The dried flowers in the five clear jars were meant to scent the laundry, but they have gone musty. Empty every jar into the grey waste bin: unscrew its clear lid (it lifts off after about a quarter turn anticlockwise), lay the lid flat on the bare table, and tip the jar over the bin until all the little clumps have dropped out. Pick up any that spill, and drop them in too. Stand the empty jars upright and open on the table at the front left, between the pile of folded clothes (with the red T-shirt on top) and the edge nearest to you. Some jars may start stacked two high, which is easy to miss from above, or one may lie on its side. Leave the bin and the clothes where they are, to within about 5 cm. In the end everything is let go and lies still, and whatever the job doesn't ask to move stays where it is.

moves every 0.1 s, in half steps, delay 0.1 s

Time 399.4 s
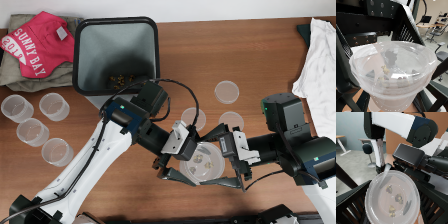C569 R514646279404526486485496599083 L519660278584526453453492412079

R512490503490526503490 L490492501498486498490
R520498497484532503490 L488488501500482496490
R539506487482532507490 L480484503500480498490
R557508480483530509490 L472486508496480502490
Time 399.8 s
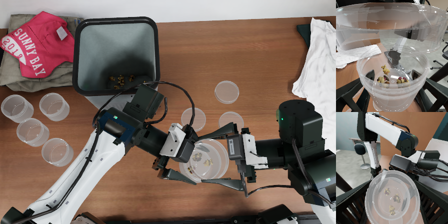C569 R517642279402522502499490600083 L518660279588526460459499409079

R570512497481536513490 L453480539489466513490
R577510509481540519490 L437470567483454521490
R577540539479542522490 L418452592474438528490
R576560559487542521490 L410430611472428528490
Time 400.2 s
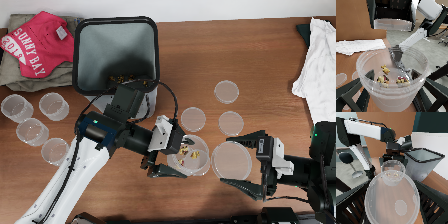C569 R531645281406520528530507595083 L509659287591534477482485403079

R567602561495532508490 L408410617469426520490
R558634556498524498490 L412400615467428512490
R543654539501512488490 L418402620458434499490
R532662528501506484490 L422408622451440487490
